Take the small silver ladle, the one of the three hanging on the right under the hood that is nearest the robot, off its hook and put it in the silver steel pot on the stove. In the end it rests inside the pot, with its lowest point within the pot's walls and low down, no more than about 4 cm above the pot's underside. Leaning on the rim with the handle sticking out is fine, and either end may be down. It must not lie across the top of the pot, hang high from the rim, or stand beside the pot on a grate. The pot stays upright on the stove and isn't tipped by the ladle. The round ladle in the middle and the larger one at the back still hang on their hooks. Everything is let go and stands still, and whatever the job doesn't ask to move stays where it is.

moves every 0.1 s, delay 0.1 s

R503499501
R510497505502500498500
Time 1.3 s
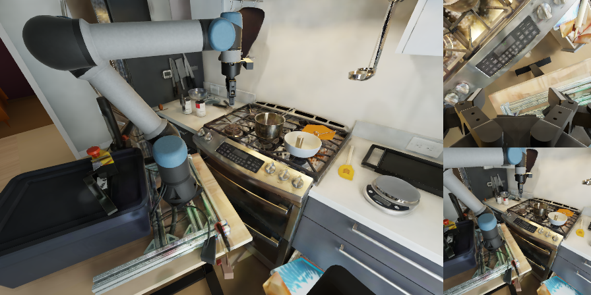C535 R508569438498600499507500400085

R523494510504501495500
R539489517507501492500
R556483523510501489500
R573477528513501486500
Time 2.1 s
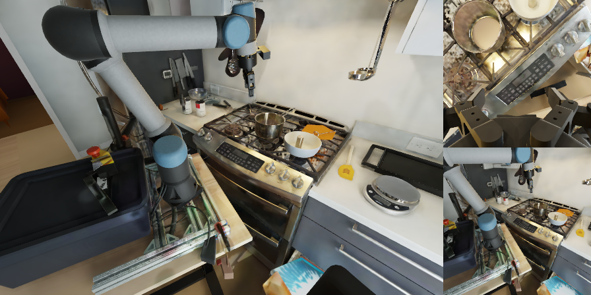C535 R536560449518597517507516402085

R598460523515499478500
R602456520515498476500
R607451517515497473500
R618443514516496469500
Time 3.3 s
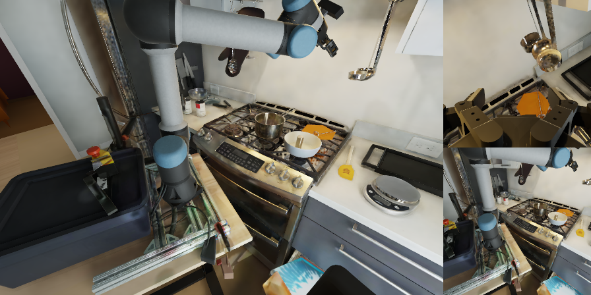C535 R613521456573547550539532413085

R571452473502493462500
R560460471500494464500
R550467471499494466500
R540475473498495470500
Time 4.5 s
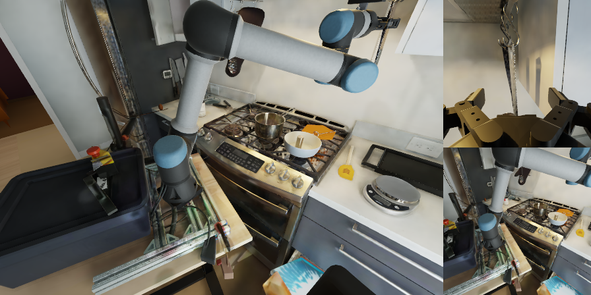C535 R639503443581500558558501419085

R502502499
R502502499
R501502499
hold
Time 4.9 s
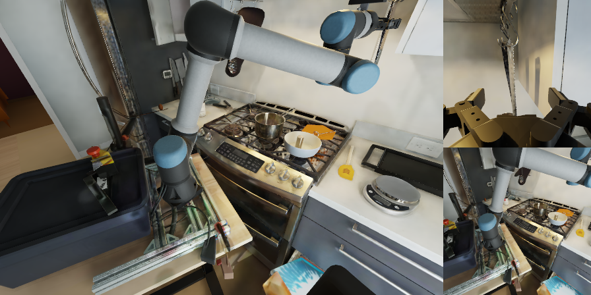C535 R639503442581500559559500419085

hold
hold
hold
R504503504498497501487
R508505508497494501487
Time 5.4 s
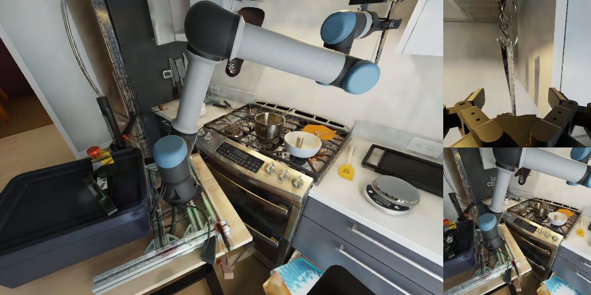C535 R639503442581500559559500419085

R512507511495491502487
R512507510495491502490
R514507511495490502483
R515508512495490503486
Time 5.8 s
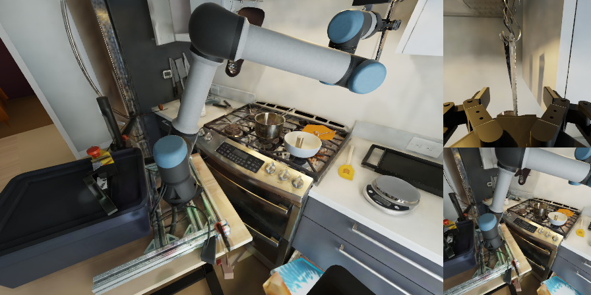C535 R641505444577503563563499423072

R516508513494489503486
R514507511495490502486
R514507511495491502484
R513506511496492502488
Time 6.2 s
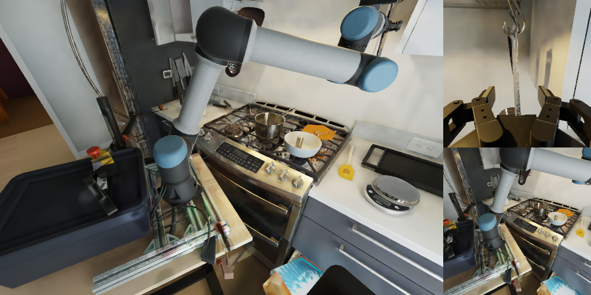C535 R645507447572508569570497428058

R513506511496492502488
R512505511496493502488
R511505511496493501500
R510504511497495501500
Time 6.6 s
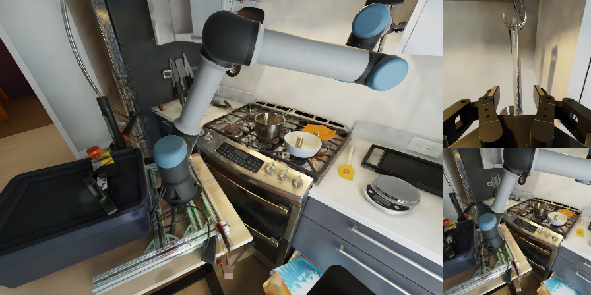C535 R648508449567512573574496433046

R509503511498496500500
R508502511
R507501511
R506501510
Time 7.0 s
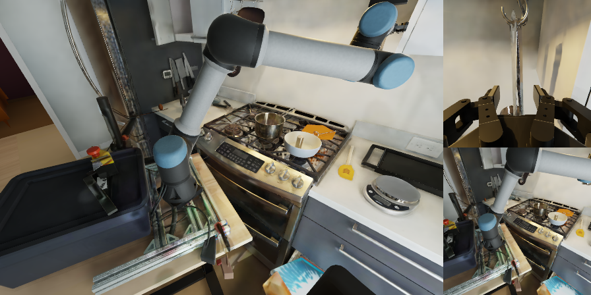C535 R651509451564514575576495436046

R505501509
R505501509
R504501508
R504500507
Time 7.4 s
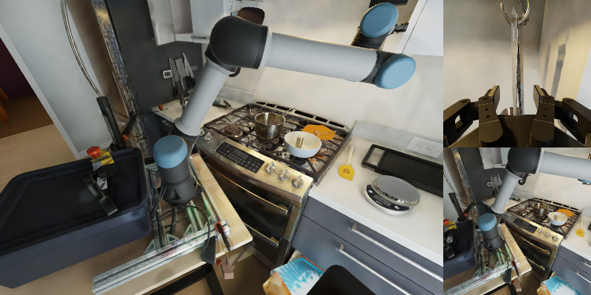C535 R652510453564514576577494436046

R503500506
R503500506500500501493
R502500505500500501493
R502500505500500501493
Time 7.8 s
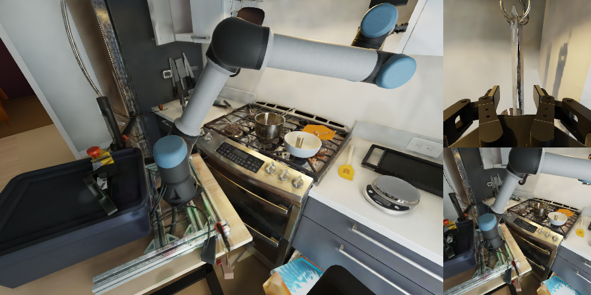C535 R653510454564514576577494436046

R502500505
R502500505
R503500505
R503500506
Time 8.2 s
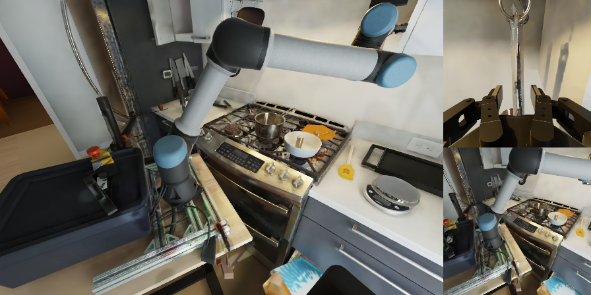C535 R653510455564514576577495436039

R503500506
R502500505
R502500505
R502500505
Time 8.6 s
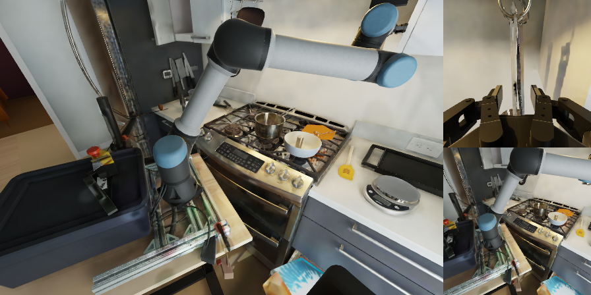C535 R654510456564514576577495436039

R502500505
R502500505
R501499504500500500461
R500499503500500500461
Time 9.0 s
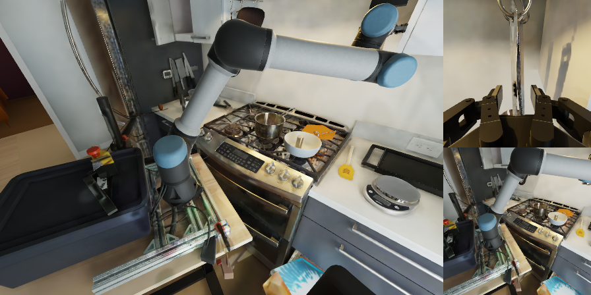C535 R655510456564514576577495436039

R500499503500500500461
R500499502
R500499502500500500472
R500500502500500500487
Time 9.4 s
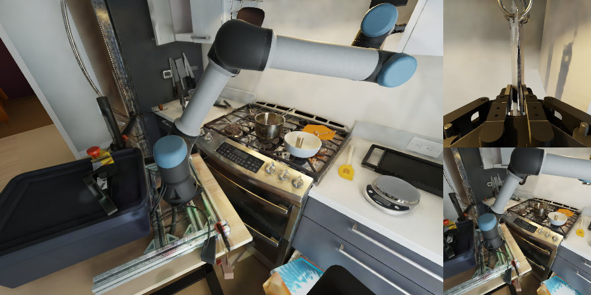C535 R655510457564514576577495436008

hold
hold
hold
hold
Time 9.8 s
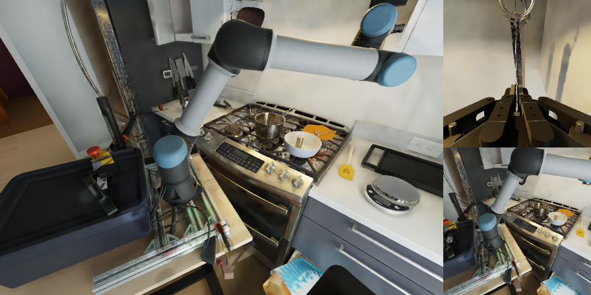C535 R655510457564514576577495436003

hold
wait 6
R495499503504500504497
R490498506509500508497
R488498507510500509497
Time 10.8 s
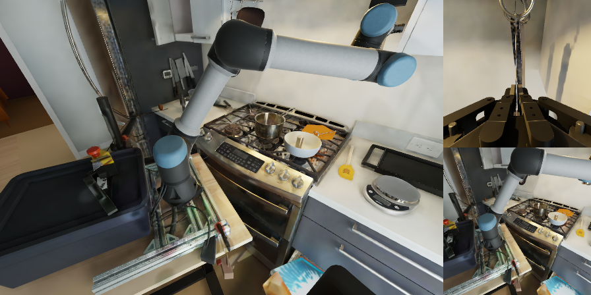C535 R655510457564514576577496436003

R485496511512500512497
R483495513514499514497
R483494514514499514497
R482492516515499515497
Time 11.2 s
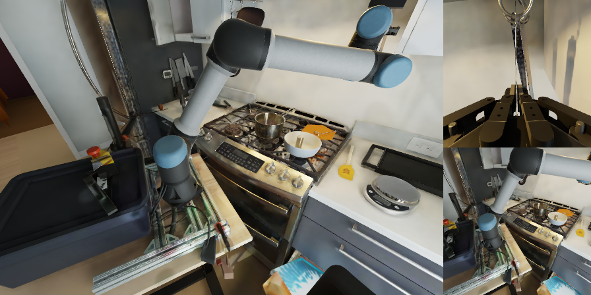C535 R652510459563513577577509436003

R482490516515500515497
R482489516515500515497
R482487516516500516497
R482485516516500516497
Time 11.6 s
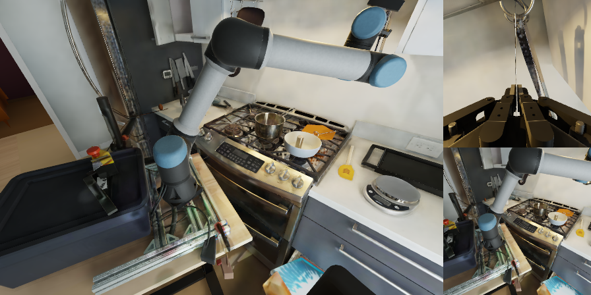C535 R648509463561511579574529439003

R483485515515500515497
R483483514516500515497
R483482514516500515497
R485483512514500513497
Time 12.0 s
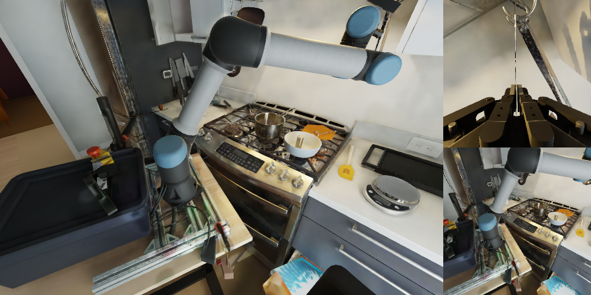C535 R645506467560508580569547444003

R486480511513500513497
R487478510512500512497
R490481507509500509497
R491480506507500506497
